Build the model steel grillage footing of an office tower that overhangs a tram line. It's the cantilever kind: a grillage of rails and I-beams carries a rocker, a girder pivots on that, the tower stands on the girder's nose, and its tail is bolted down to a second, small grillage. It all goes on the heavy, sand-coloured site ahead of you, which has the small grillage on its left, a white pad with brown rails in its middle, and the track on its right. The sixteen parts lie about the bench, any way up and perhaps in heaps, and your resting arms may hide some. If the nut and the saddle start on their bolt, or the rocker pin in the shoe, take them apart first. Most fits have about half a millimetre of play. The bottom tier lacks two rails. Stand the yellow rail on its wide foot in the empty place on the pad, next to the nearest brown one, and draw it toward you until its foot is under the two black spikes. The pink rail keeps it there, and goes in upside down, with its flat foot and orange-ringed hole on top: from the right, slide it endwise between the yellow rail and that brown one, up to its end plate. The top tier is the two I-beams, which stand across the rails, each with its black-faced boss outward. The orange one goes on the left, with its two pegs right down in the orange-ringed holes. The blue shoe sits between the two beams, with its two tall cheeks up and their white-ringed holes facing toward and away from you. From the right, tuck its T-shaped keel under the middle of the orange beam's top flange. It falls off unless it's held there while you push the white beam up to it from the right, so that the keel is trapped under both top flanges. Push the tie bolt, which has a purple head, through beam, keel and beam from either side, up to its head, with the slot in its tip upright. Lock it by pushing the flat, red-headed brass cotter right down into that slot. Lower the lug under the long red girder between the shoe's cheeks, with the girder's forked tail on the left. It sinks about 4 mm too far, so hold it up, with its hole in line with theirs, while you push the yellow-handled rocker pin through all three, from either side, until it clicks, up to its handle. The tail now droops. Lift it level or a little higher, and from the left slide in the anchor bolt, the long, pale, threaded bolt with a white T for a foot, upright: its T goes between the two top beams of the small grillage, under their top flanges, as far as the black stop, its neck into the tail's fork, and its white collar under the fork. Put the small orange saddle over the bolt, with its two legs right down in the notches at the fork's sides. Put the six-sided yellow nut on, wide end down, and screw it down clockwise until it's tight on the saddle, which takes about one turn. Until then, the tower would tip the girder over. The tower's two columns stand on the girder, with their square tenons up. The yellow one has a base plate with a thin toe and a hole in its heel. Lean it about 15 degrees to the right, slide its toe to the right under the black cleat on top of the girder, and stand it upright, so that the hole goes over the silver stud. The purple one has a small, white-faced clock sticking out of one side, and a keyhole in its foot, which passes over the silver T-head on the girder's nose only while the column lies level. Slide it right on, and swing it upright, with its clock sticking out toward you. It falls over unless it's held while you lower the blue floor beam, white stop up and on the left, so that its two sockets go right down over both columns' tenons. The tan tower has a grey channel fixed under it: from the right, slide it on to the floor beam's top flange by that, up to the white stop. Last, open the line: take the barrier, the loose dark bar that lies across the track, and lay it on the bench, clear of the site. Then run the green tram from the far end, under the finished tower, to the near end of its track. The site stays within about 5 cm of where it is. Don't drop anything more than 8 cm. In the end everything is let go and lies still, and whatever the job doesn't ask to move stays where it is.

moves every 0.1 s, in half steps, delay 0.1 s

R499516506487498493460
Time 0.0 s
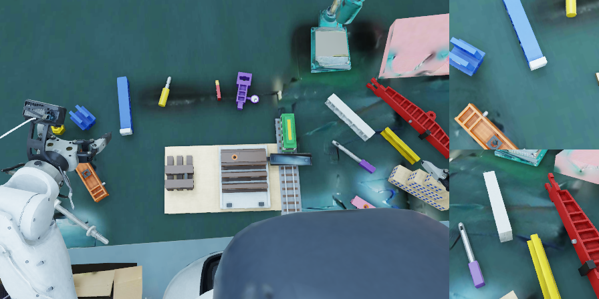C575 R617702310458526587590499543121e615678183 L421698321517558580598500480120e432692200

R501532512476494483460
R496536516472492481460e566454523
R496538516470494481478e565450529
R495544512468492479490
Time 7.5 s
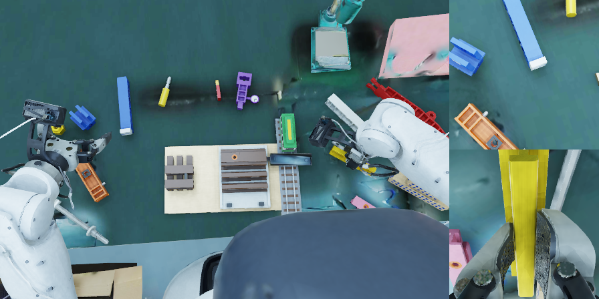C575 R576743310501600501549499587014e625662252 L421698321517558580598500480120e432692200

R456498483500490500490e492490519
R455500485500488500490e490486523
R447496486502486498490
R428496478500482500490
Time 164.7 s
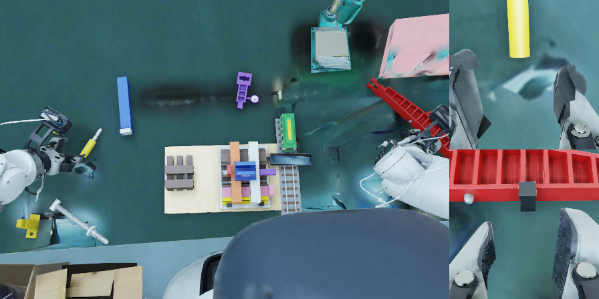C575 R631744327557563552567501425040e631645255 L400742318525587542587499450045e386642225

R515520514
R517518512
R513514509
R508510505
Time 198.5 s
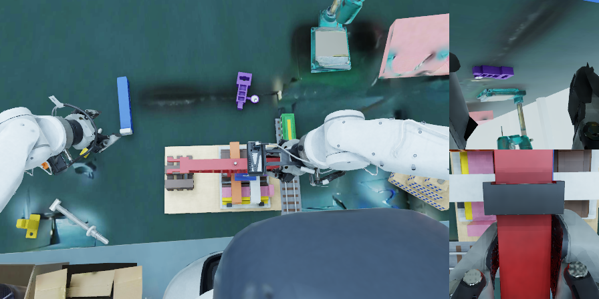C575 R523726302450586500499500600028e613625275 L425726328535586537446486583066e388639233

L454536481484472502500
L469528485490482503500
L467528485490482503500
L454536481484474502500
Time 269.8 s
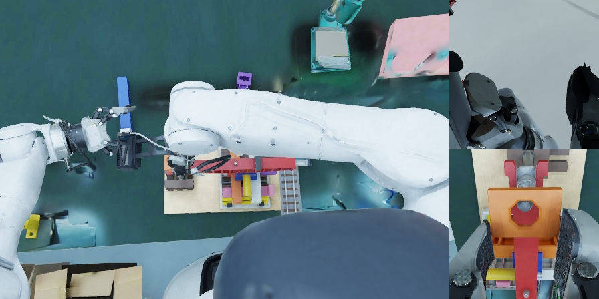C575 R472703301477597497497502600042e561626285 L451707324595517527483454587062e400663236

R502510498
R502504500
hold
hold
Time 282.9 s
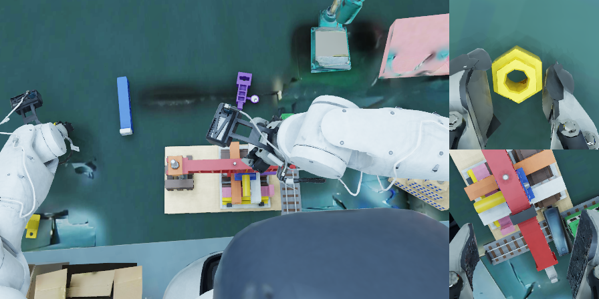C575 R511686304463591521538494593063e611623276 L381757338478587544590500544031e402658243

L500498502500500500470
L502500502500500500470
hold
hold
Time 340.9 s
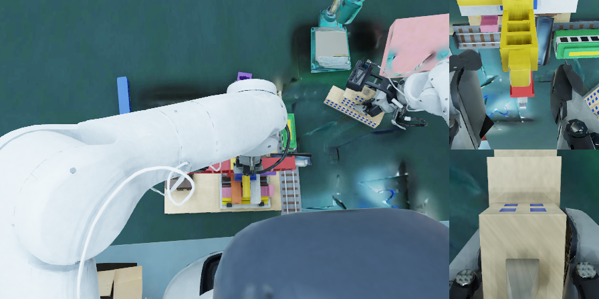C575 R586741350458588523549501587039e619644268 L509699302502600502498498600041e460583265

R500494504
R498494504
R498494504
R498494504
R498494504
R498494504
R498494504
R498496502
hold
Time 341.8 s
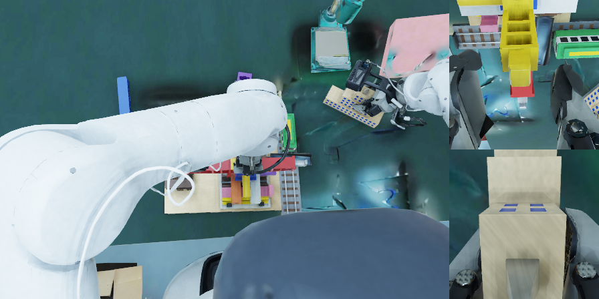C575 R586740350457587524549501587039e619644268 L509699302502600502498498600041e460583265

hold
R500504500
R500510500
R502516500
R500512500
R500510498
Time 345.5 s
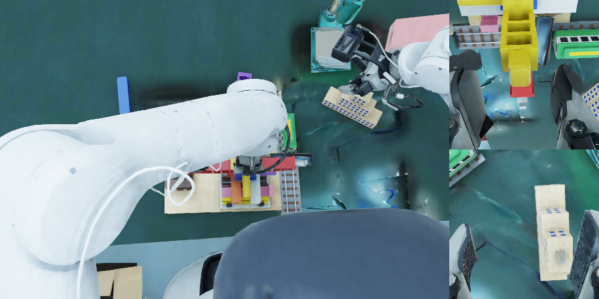C575 R567705350459587527555500583066e626631264 L509699302502600502498498600042e460583265

R421502506500504500500
R423514502500504500500
R423518502e467524527
R452510501e480520514
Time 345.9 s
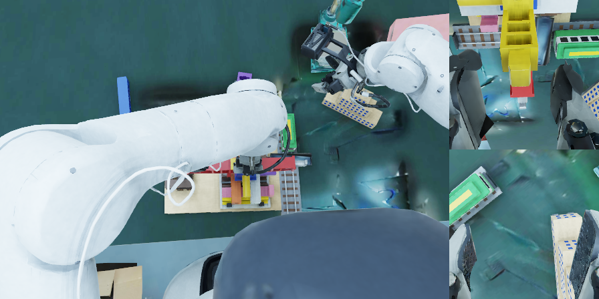C575 R552706352461587529558499581066e620632270 L509699302502600502498498600042e460583265

R458520502500504502500
R453534507500506500500
R438544501500502500500
R464528500
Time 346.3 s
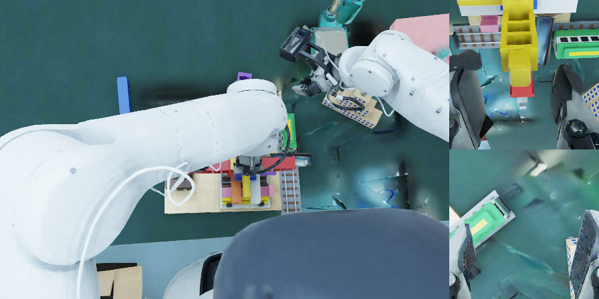C575 R542711353461587530560500580066e614636273 L509699302502600502498498600042e460583265

R472536499
R467548505500504500500
R458564500
R474538499e477530506
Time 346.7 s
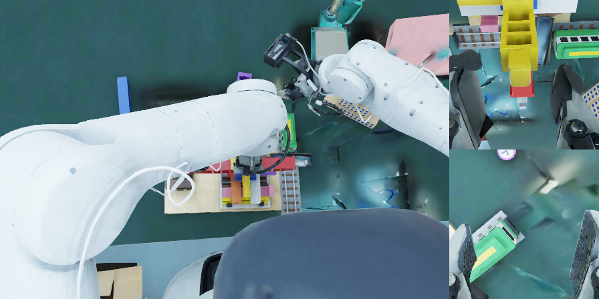C575 R535720353461587531562499579066e608640276 L509699302502600502498498600042e460583265

R480540500e480532502
R473552505500504502500
R468562499
R480542498
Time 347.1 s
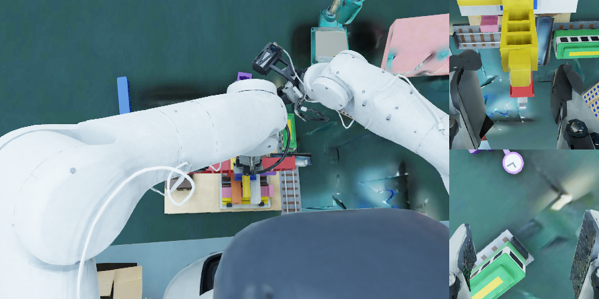C575 R530730354462587531562500578066e602646278 L509699302502600502498498600042e460583265

R486534499
R488532503
R486532499
R490526499
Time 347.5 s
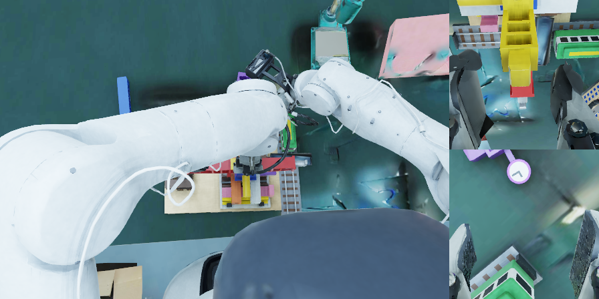C575 R527737354462587531563500578066e598650278 L509699302502600502498498600042e460583265

R490520499
R492518499
R492514499
R494514499
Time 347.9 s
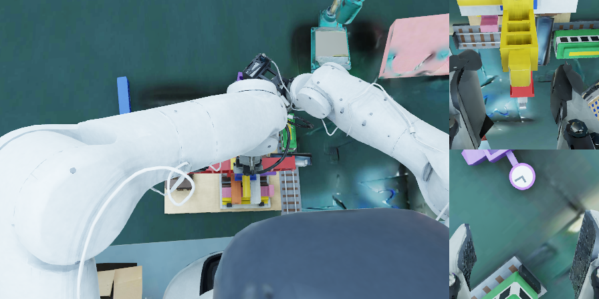C575 R526741354462587531563500578066e595652279 L509699302502600502498498600042e460583265

R492514499500502500500
R492514499
R494508499
hold
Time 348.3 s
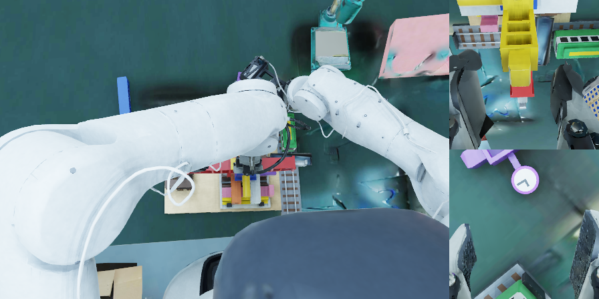C575 R525744354462587531564500577066e593654279 L509699302502600502498498600042e460583265

hold
hold
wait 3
R496510504500500500471
R491518507500500500471
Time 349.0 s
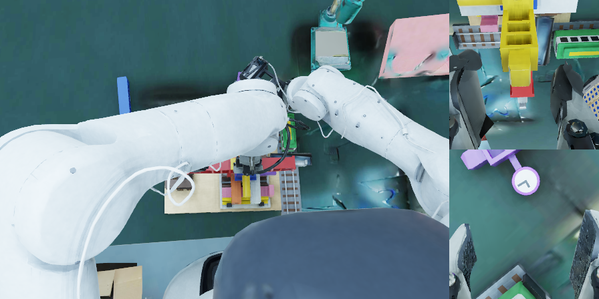C575 R525745354462587531564500577061e592654279 L509699302502600502498498600042e460583265

R489524507500500500482
R489526507
R489528507
R489528507
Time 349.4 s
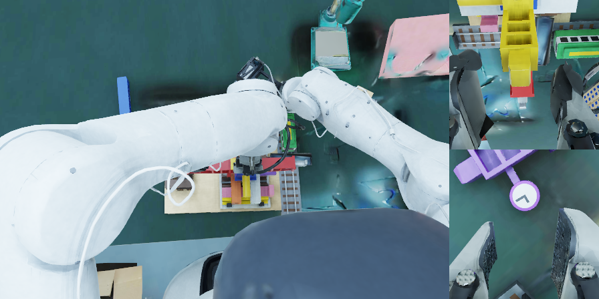C575 R522750356462587532564500577038e586657279 L509699302502600502498498600042e460583265

R491524507
R493520507
R496512504
R496510502
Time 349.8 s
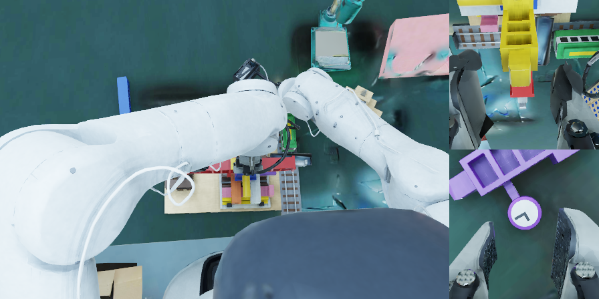C575 R521753357462587532564500577038e580659279 L509699302502600502498498600042e460583265

R496512504
R494514503
R496510502
R496508502
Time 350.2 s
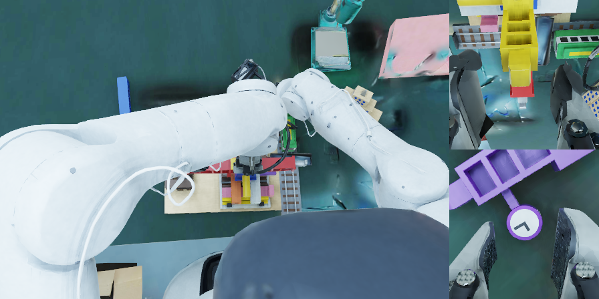C575 R520756358462587532564500577038e576661278 L509699302502600502498498600042e460583265

R498508504
R498506502
hold
R500500498500498502463
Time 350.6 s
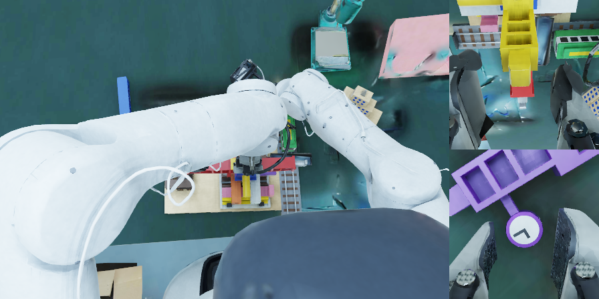C575 R519757359462587532564499577038e574661278 L509699302502600502498498600042e460583265

R500500498500498502463
R502500500500500500477
R500502498500500500479
R500502498500500500479
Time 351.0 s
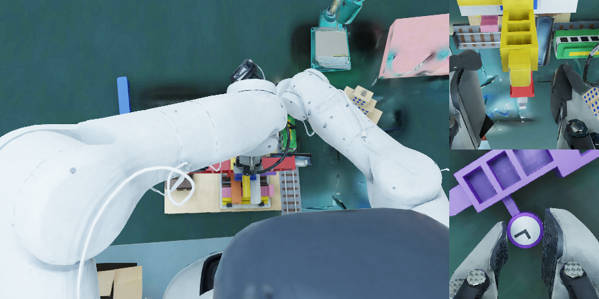C575 R519757359461587532563500578023e574661278 L509699302502600502498498600042e460583265

R500500498500500500479
hold
hold
hold
hold
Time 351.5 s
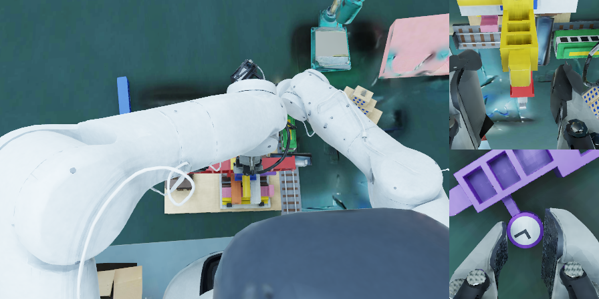C575 R519757358461587532563500577023e575661278 L509699302502600502498498600042e460583265

R502488498
R504476496
R504468500
R502466500
R498476502
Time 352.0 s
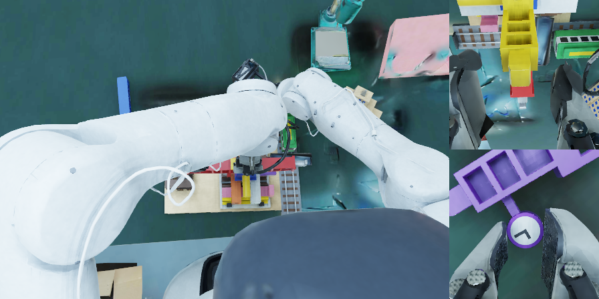C575 R520752357462587531563500578023e580659279 L509699302502600502498498600042e460583265

R498488504
R496494502
R498496502
R498496502
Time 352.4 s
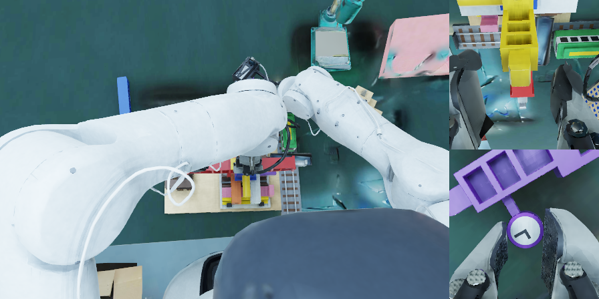C575 R520751357462587531563500578023e582658279 L509699302502600502498498600042e460583265

R498496504
R498496504
R498496504
R498496502
R498496502
R498496502
R498496502
R498496502
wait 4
R506472497
R513444491
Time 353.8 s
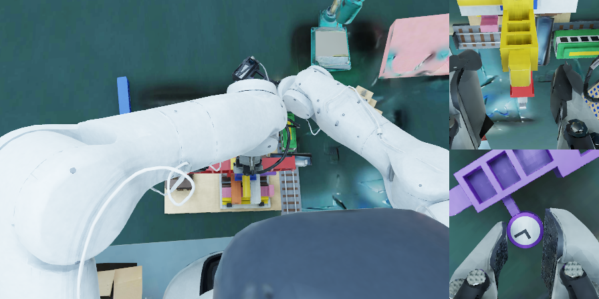C575 R521749357462587531563500577023e586656279 L509699302502600502498498600042e460583265

R534420481502490500490
R550412467502482500490
R571422459502480500490
R580434450502478500490
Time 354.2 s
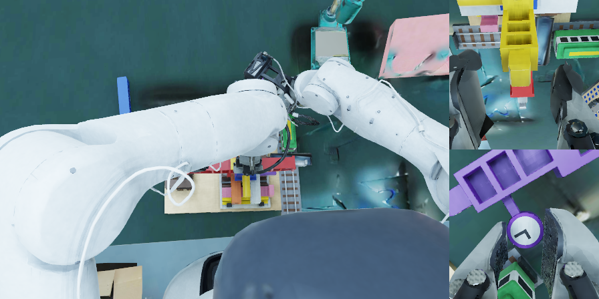C575 R530733351458586528555500583023e602649277 L509699302502600502498498600042e460583265

R577460452500480498490e583482458
R564478461500484498490e562494460
R556484462500484500490
R539490474500490500490
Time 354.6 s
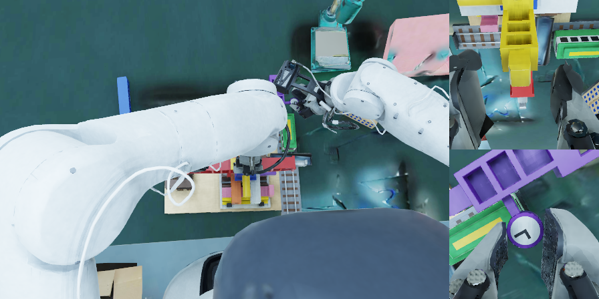C575 R543727343456587523545499590023e616644270 L509699302502600502498498600042e460583265

R541494476500490500490
R550500463500484500490
R566502461500486498490
R543502472500490498490
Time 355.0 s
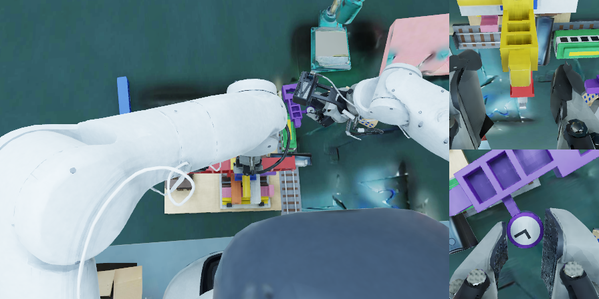C575 R552725336454587519536499593023e624642264 L509699302502600502498498600042e460583265

R539504472500490500490
R550504463500484500490
R566508461500486498490
R541506474500492500490e521504472
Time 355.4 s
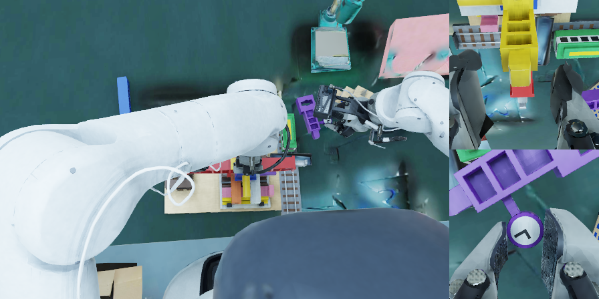C575 R564725329452587515525498597023e630641257 L509699302502600502498498600042e460583265

R539512472498490500490e517506474
R548518463500484500490
R562522460500486498490
R541516472498492500490
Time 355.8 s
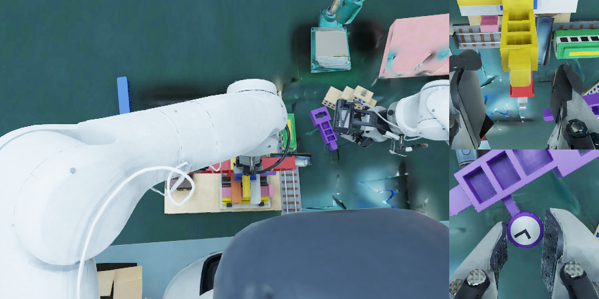C575 R572727324451587511517497598023e634641252 L509699302502600502498498600042e460583265

R537524474498492500490
R548536467498488498490
R560544462498488498490
R539532472498492500490
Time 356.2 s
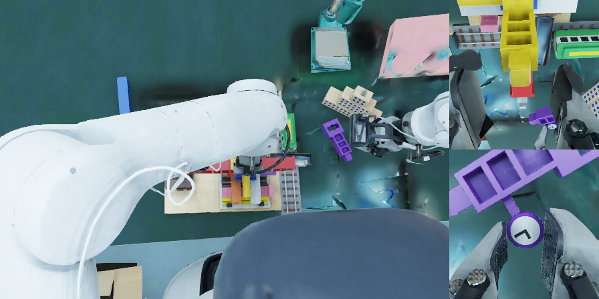C575 R581732318451587507509497600023e636641248 L509699302502600502498498600042e460583265

R535540476498494500490
R535550474498490500490
R542556468496490498490
R529542477498492498490
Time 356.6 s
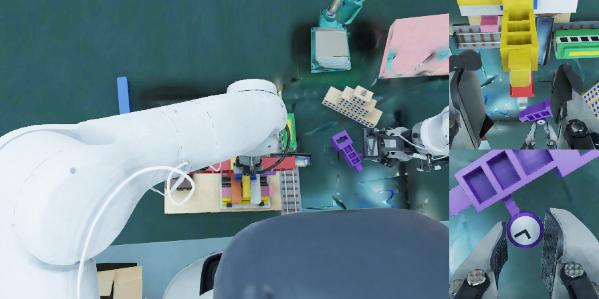C575 R589741313450587503501497600023e637643247 L509699302502600502498498600042e460583265

R518538484e493500511
R509536491e490500517
R511532491
R509526495
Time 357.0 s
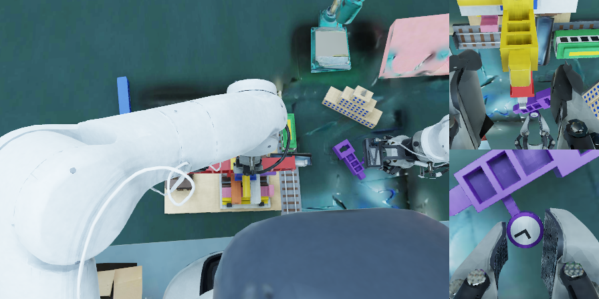C575 R591747311451587503499497600023e636644248 L509699302502600502498498600042e460583265

R507524493
R505520492
R505520494
R507520495498498500490
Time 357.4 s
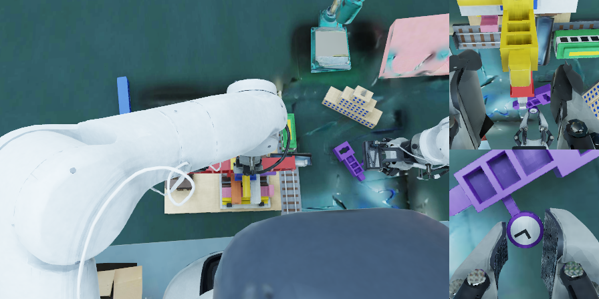C575 R592750311451587503499497600023e635644249 L509699302502600502498498600042e460583265

R507520493e492498515
R505514494e493494513
R504506496
hold
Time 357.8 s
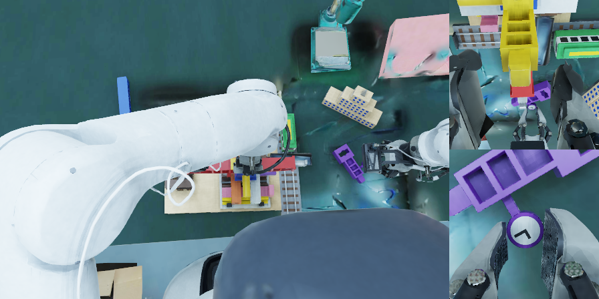C575 R593753310451587502499497600023e634645251 L509699302502600502498498600042e460583265

R502504498
hold
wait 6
R500506500
R500512500
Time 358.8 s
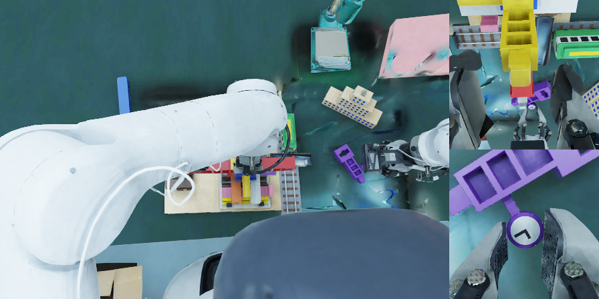C575 R593754310451587502499497600023e633645251 L509699302502600502498498600042e460583265

R500516498
R500512498
R500508498
R500508500
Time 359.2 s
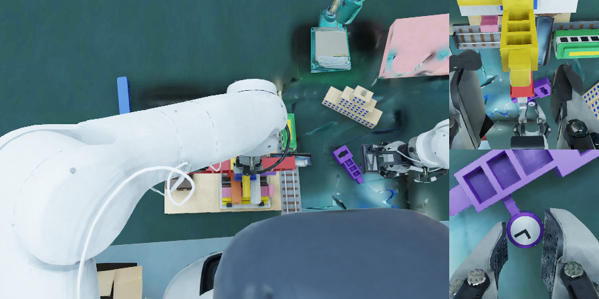C575 R593756310451587502499497600023e632646253 L509699302502600502498498600042e460583265

R502506500e495496512
Re495494510
hold
hold
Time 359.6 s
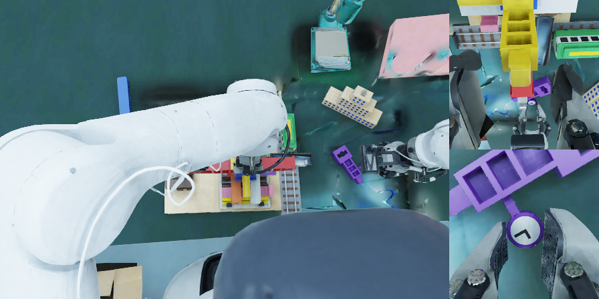C575 R593756310450587501498497600023e632645254 L509699302502600502498498600042e460583265

R502502498500500500531
R502502498500500500531
R500500498498500500525
R500500500498500500507
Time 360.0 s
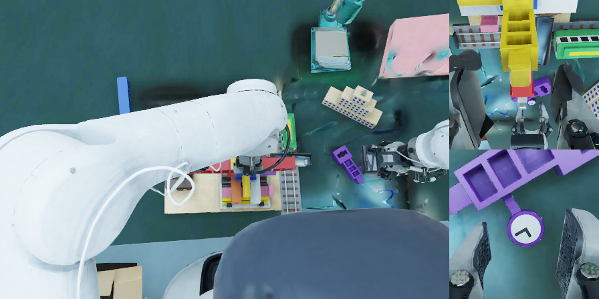C575 R593757310450587501499498600049e632645254 L509699302502600502498498600042e460583265

hold
hold
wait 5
R508480499
R520462500
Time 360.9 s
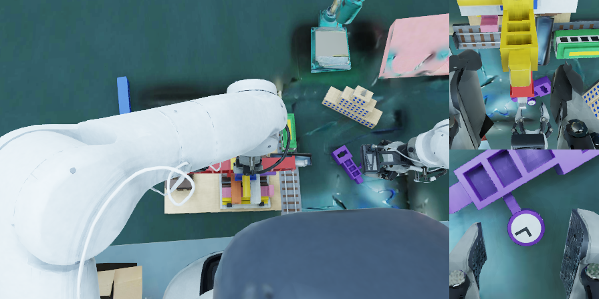C575 R593756310450587500498499600052e632644253 L509699302502600502498498600042e460583265

R526450505504492498500
R521444506506482499500
R505462507510472497519
R493484507511466495519
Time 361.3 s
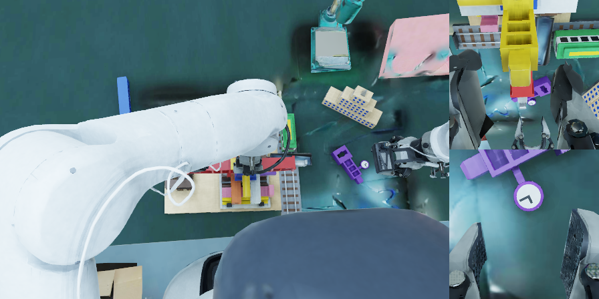C575 R598746310452588498486495599060e634640252 L509699302502600502498498600042e460583265

R483496504511464495512
R485496508511464493500
R485498505511462493500e483484528
R481496506511462495500e483482528
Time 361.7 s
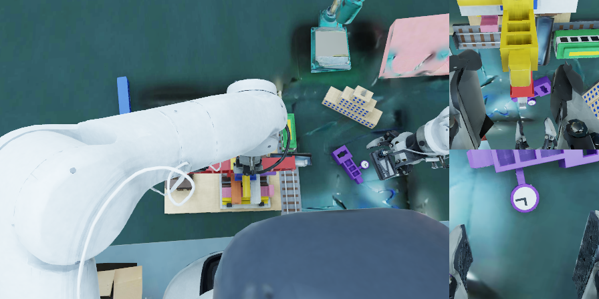C575 R595746311457590492460489591071e632639255 L509699302502600502498498600042e460583265

R485496505509462493500
R483496506511462495500
R483498504511462495500
R485498505511462493500
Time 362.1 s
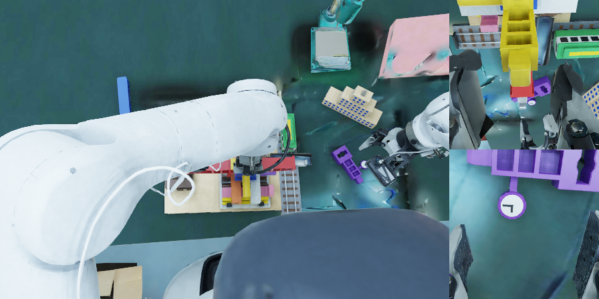C575 R593746312464592488438486577071e629636260 L509699302502600502498498600042e460583265

R481496504511462495500
R481496504509462495500
R483498504509462493500
R483498504511462495500
